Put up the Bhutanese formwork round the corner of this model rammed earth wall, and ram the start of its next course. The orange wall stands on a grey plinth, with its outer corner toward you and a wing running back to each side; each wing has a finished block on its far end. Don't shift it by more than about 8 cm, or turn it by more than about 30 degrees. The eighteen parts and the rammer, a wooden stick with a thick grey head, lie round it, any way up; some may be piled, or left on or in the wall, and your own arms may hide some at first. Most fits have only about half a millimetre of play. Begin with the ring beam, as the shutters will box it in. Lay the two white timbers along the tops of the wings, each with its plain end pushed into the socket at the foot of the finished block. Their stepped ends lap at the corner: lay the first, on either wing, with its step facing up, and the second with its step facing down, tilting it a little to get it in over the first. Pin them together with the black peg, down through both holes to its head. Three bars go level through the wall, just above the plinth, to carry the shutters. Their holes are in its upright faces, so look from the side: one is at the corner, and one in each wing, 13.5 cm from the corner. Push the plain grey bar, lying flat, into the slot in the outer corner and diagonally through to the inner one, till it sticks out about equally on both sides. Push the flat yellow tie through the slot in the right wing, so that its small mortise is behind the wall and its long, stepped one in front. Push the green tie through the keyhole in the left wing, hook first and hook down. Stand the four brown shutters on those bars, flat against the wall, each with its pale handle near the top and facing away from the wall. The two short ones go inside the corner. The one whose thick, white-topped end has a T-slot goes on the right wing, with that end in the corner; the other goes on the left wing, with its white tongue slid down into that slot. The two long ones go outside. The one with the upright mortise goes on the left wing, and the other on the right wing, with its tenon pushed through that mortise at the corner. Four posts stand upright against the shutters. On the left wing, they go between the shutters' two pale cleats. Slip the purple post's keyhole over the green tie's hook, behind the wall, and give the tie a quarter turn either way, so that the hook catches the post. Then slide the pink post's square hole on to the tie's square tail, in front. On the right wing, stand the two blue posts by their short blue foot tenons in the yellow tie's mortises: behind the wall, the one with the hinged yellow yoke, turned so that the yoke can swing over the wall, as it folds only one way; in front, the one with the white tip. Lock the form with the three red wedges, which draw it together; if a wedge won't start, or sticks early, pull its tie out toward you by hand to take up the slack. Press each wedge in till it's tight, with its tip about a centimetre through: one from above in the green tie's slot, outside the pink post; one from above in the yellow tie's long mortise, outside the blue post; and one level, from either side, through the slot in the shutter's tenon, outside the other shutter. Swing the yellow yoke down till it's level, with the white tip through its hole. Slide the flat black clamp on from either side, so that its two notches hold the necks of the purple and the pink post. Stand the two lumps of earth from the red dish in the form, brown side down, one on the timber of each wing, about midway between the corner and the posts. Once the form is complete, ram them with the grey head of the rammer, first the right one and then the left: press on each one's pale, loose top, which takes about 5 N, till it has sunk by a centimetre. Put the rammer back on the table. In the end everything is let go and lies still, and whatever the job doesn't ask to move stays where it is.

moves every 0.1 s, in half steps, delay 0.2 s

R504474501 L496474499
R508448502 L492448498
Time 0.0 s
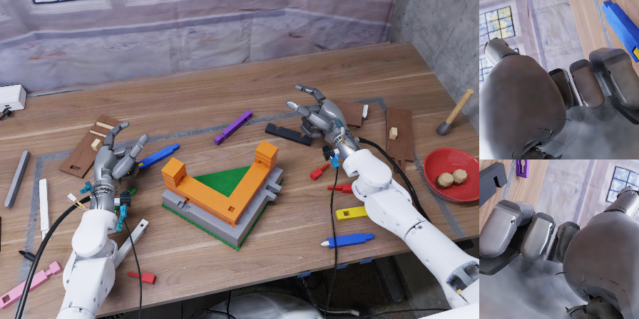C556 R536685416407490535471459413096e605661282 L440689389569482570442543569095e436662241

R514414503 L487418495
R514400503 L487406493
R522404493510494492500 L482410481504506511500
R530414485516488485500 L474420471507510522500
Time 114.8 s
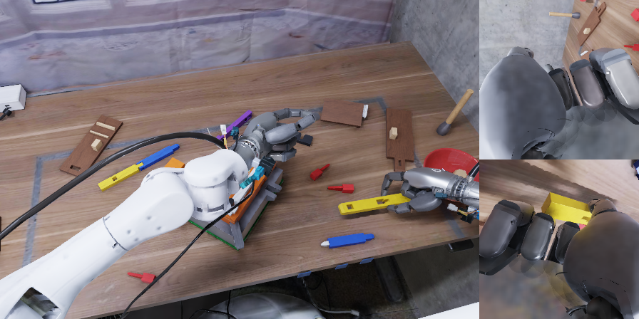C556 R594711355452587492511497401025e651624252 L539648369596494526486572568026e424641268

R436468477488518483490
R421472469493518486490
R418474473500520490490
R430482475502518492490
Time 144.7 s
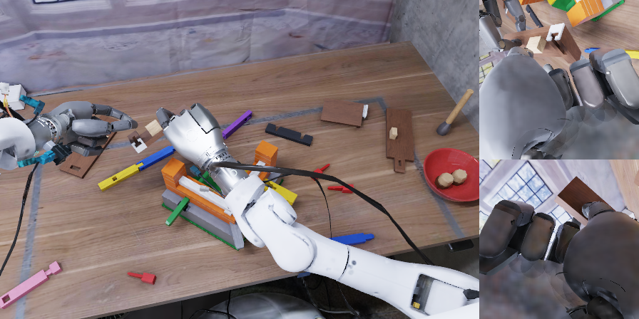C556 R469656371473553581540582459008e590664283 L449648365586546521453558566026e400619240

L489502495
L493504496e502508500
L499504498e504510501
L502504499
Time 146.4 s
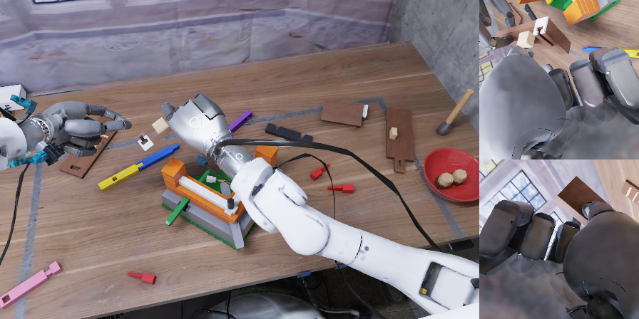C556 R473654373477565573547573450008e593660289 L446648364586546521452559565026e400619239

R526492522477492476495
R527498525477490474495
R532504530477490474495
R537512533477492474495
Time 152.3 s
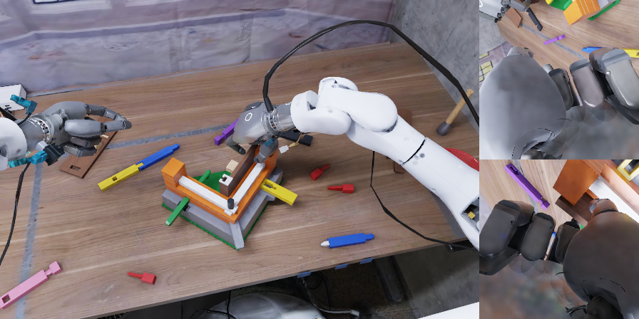C556 R509688373506599512580502440027e609641306 L446648364586546521452559565026e400619239

R496452499
R496454499
R498470500
R498486500
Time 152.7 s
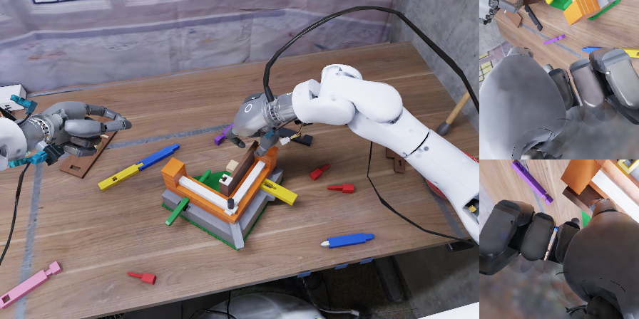C556 R508680373506599512580502440027e609639307 L446648364586546521452559565026e400619239

R499496498
hold
hold
hold
hold
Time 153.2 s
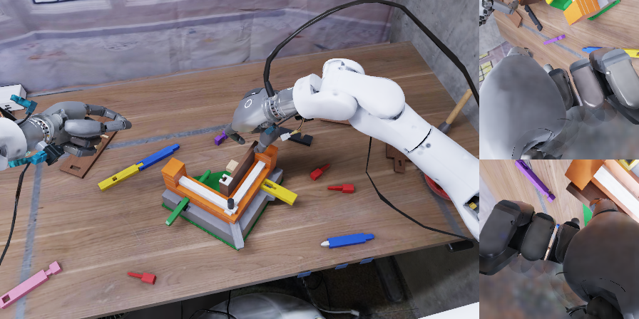C556 R508678373506599513580503440027e609639308 L446648364586546521452559565026e400619239

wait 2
R522494513499508504500
R541490526496514507500
R557496536496520509540
R563502539495522511540
R556508532496518509537
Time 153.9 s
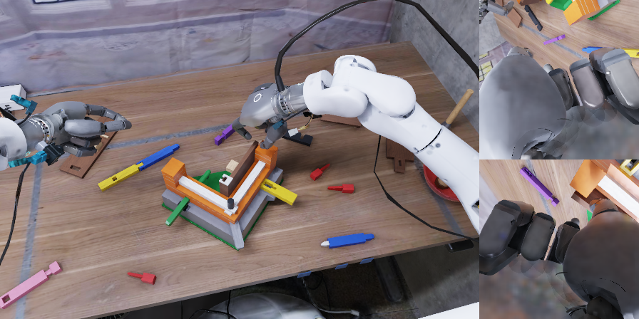C556 R513676376503599511576505435037e613638306 L446648364586546521452559565026e400619239

R554508533496520509520
R559510536496522509508
R565512538496522509500
R565514538496524509500
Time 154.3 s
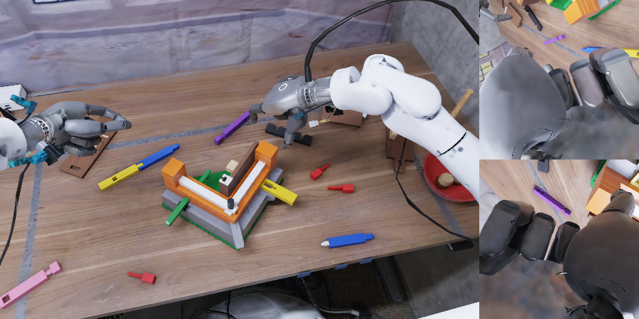C556 R524676383497600509566508425082e619638302 L446648364586546521452559565026e400619239

R567516540496524509500
R565516538496524509500
R567516540498524510500
R565516538498524508500
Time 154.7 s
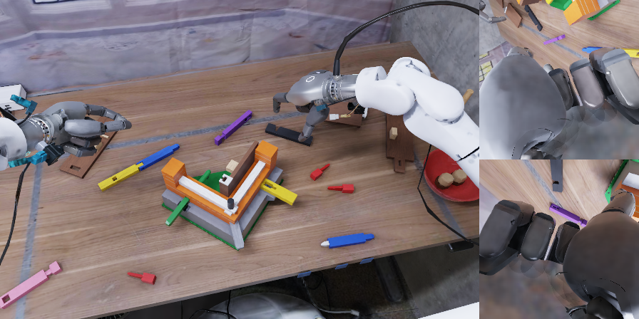C556 R536678390491599507553511416083e624638297 L446648364586546521452559565026e400619239

R567518538496524507500
R563518537498524508500
R567520540498524508500
R567520538498524508500e513496489
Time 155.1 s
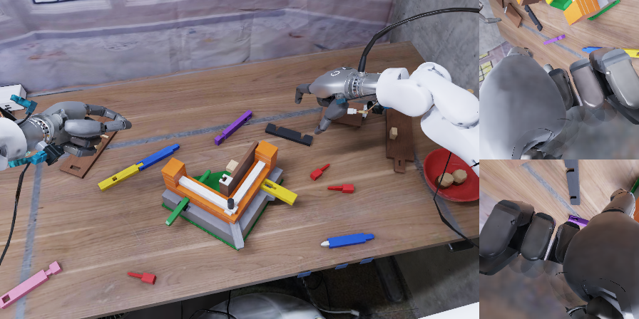C556 R548680398486599508537513408083e627639293 L446648364586546521452559565026e400619239

R567520540499524506500e511496490
R565522538499524504500
R563524537499524506500
R563524539499524506500
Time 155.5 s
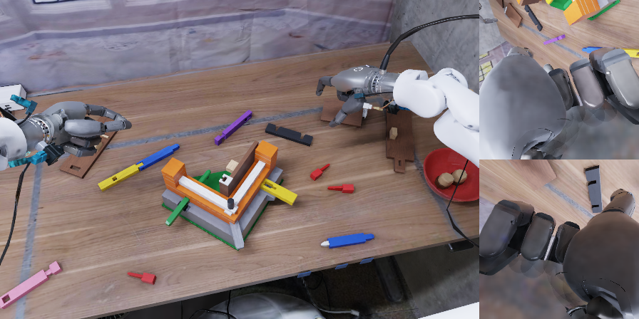C556 R561683406483598510521514403083e629639291 L446648364586546521452559565026e400619239

R563526539499526504500
R561526539499526504500
R559530536499524504500
R559532538500522502500
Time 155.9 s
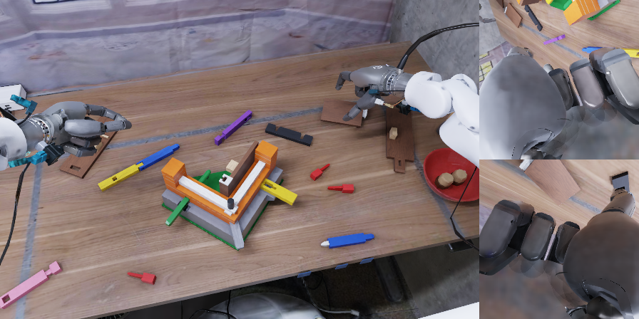C556 R573687414481597513504514401083e628640290 L446648364586546521452559565026e400619239

R557528538501522502500
R534518522500514502500
R525522518500510502500
R526524522500512500500
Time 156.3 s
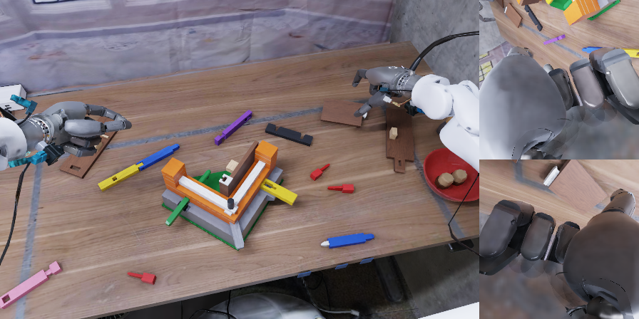C556 R584692421482597516489514402083e626642291 L446648364586546521452559565026e400619239

R528528519500512500500
R521522517500508502500
R516516512500506500500
R508516508
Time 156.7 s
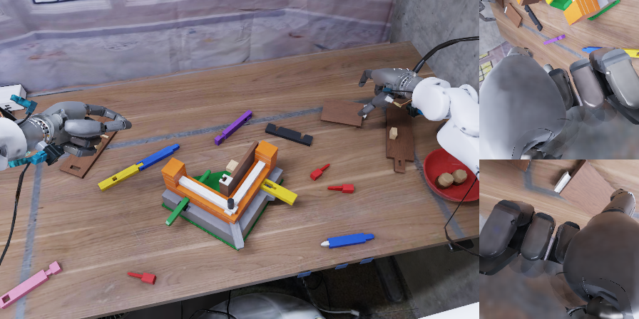C556 R589696425482597518481514403083e624643292 L446648364586546521452559565026e400619239

R503518505500504500500
R505520505
R505518505
R505518505500502500500
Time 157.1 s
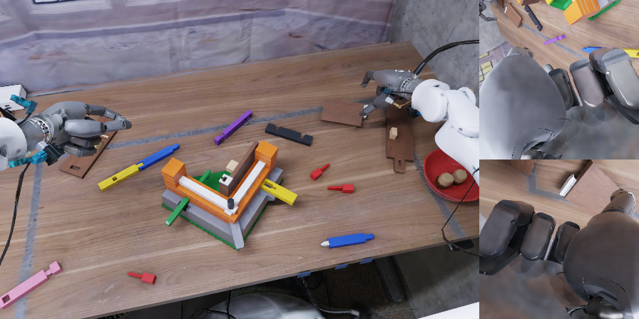C556 R590698427483597519478515403083e623643293 L446648364586546521452559565026e400619239

R503518505
R501514502
R501508502
R500504502
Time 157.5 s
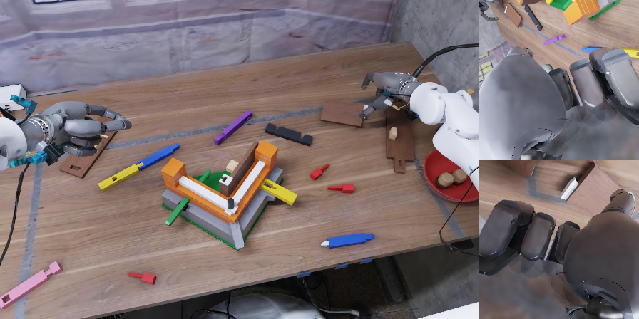C556 R591701428483597519477515404083e622643294 L446648364586546521452559565026e400619239

hold
R500504500
R500504500
hold
hold
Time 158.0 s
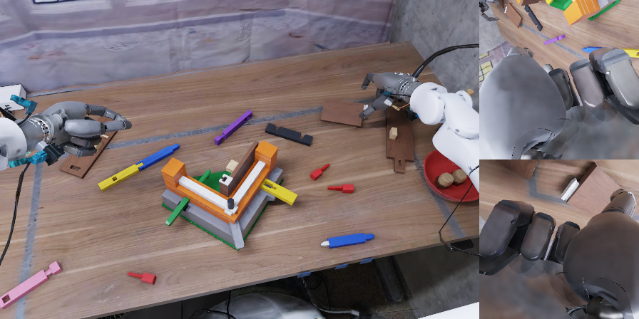C556 R591701428483597519477515404083e621643294 L446648364586546521452559565026e400619239

hold
R497526503
R494552509
R492570506498502500500
R494568509
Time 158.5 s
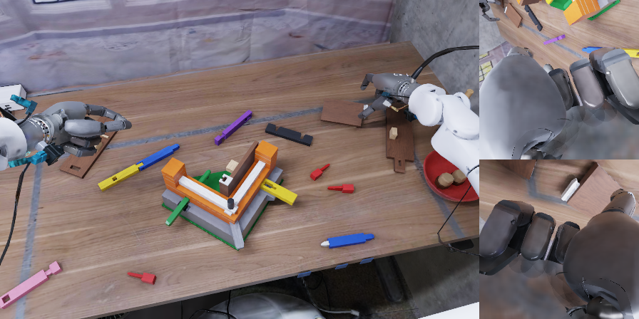C556 R591704429483597520477515404083e620644295 L446648364586546521452559565026e400619239

R494554509
R497542505
R499532506
R499530506
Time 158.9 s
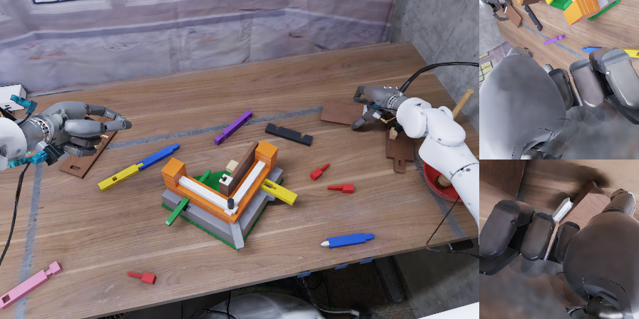C556 R590716431483597519477515404083e614645298 L446648364586546521452559565026e400619239

R497514503498500500490
R498502501498500500490
R497502495498500500460
R499502496500500500460
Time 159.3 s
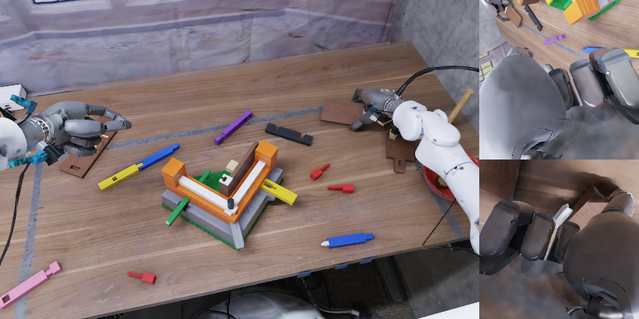C556 R589720432483597519477515404078e612645300 L446648364586546521452559565026e400619239

R499480496500500500460
R501458496500500500460
R501438502502500500460
R501436504
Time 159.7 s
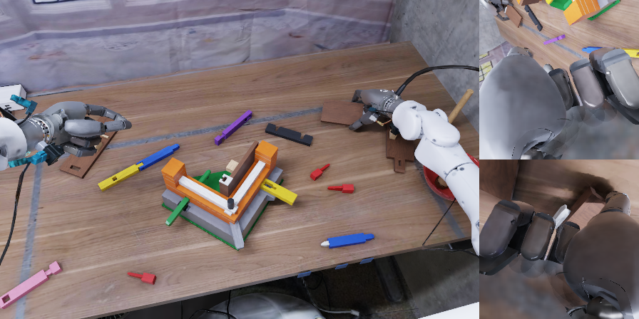C556 R589718431483597518477514404072e613645299 L446648364586546521452559565026e400619239

R500460502
R500484502
hold
hold
